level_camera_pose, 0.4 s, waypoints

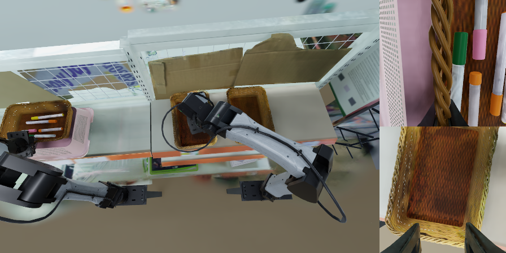R 17 644 261, -15 90 40, 95 2 31, 40. L -676 715 203, -23 88 42, -6 -44 89, 7. Camera 846, -3 94 34, 100 3 0
R504661315485590540595502531040 L331679301477588542494456589007

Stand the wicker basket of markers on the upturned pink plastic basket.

L330679300476587542492455589000
